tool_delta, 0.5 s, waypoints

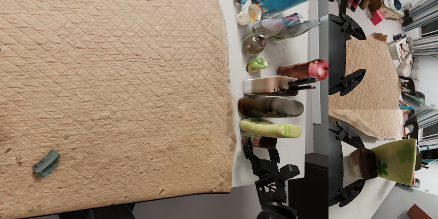R 748 798 -148, 25 55 79, 96 -5 -26, 105. L -199 693 176, 27 59 76, 92 8 -39, 105. Camera 851, 38 93 -3, 93 -38 0

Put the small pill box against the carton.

R502489422498496503500 L500500500
